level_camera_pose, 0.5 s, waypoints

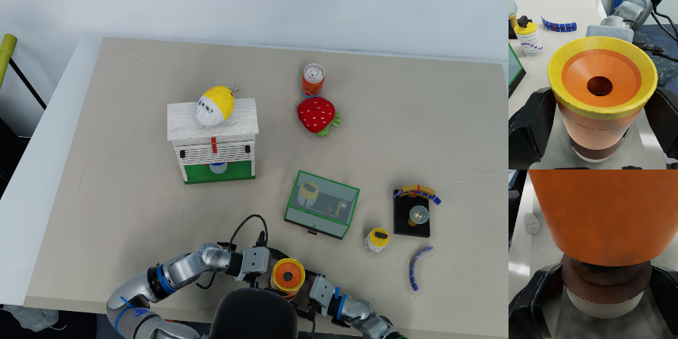R 82 1038 202, -89 27 38, 40 1 92, 71. L 71 947 207, 92 35 -15, -15 -1 -99, 68. Camera 1058, 1 90 44, 100 -1 0
R521760301411527538540501592071 L518737302592535485485499401068

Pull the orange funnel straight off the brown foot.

R521760301411527538540501592062 L518728302593534485485499401060
